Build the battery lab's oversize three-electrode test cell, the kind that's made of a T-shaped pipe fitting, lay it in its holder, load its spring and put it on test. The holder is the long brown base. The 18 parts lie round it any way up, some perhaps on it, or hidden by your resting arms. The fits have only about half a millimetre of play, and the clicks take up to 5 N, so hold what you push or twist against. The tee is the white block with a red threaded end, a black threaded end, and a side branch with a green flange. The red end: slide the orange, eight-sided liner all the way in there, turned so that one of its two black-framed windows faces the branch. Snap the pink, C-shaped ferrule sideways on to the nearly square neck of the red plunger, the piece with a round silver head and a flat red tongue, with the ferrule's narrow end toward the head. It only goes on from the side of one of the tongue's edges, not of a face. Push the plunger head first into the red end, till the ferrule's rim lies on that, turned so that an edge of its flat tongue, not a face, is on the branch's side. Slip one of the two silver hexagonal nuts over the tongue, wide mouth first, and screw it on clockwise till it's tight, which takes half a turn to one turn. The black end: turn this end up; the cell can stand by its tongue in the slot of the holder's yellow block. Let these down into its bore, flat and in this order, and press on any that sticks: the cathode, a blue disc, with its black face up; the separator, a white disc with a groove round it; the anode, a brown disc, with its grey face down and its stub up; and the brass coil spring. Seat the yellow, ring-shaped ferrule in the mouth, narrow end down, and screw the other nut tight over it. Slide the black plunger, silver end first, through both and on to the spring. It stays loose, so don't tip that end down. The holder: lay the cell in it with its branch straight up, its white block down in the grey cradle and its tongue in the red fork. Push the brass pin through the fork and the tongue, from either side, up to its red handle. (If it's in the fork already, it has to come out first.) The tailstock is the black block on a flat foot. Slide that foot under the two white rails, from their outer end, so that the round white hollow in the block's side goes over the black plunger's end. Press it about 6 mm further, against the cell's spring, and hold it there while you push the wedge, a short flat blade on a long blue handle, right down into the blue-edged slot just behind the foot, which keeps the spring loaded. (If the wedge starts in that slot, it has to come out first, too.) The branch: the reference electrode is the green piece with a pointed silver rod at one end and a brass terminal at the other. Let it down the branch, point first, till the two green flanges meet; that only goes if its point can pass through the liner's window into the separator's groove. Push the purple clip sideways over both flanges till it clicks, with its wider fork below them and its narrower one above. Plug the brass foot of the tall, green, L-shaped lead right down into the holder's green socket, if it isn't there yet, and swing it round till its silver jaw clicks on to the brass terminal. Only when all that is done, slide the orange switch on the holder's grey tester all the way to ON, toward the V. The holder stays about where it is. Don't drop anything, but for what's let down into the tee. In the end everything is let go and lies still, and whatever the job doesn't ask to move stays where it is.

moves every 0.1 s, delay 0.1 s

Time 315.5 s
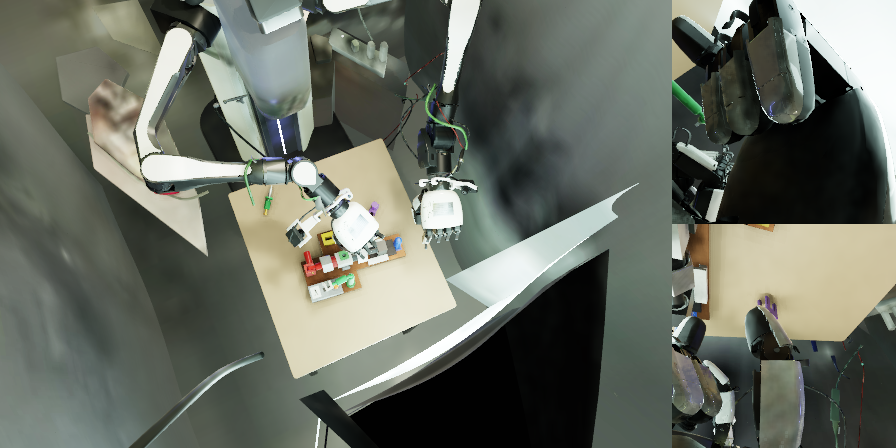C574 R512839343545579543436495576034 L553846344437573475516480403034

R463500514501483499500 L502496505501501484500
R462501515501483499500 L501496505501501485500
R473501509501490499500 L499497502500501491500
R473502509501492498500 L499498502500501492500
